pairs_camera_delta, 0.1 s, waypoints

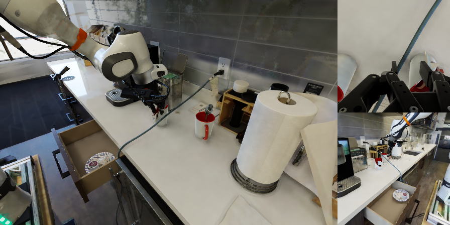R -50 -6 743, 22 73 64, -86 -17 49, 40. Camera 749, 0 -84 -55

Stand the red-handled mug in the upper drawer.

position x=+63 y=+1 z=+3 rotation rx=-0.3 ry=-0.3 rz=+0.3 grip=-1
